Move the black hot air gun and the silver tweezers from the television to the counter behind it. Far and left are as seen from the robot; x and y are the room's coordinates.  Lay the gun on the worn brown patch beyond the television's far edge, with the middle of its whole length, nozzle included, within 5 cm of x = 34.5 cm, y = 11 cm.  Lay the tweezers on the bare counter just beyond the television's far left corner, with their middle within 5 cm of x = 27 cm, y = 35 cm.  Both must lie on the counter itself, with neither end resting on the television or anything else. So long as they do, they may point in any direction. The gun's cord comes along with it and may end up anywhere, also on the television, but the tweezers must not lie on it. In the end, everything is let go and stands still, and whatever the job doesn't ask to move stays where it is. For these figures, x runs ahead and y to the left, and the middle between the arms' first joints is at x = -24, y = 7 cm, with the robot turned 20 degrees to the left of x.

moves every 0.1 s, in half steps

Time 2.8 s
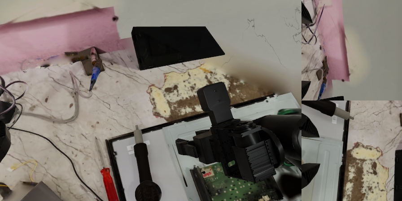C560 R524667320470585544591511540046e613637266 L420624317504525597600501495095e454654204

R480518464501510486500
R480514471500508492500
R487506487
R493504488501502494500e515468534
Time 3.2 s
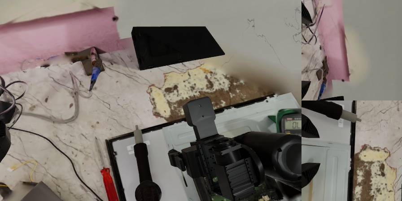C560 R521669315478586546594506534045e611636269 L420624317504525597600501495095e454654204

R494504488501506494500e518454545
R493506486501504494500
R493508486501504494500
R493506486501504494500
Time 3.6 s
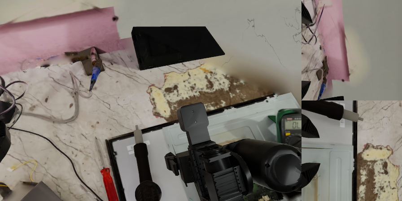C560 R519671313483587547595502530045e613628277 L420624317504525597600501495095e454654204

R495504487501502494500
R496504489501502496500
R497502493
Re500488510
